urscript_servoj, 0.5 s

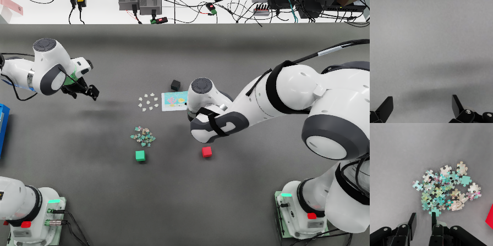R joints 54 25 -3 -130 3 154 116, 329 -102 30, 0 1 -100, -91 -42 0, 27. L joints -2 10 -12 -142 5 152 -12, 459 396 83, 0 0 -100, -14 -99 0, 89. Camera -80 -29 1024, 40 -3 -92, -3 -100 2
servoj([0.9471, 0.4287, -0.0497, -2.2674, 0.0549, 2.6933, 2.0163]) # right
rq_move(178) # right
servoj([-0.0408, 0.1736, -0.2174, -2.4800, 0.0826, 2.6527, -0.2007]) # left
rq_move(0) # left

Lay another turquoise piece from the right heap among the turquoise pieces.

servoj([0.9848, 0.4150, -0.0603, -2.3174, 0.0498, 2.7339, 2.0791]) # right
rq_move(177) # right
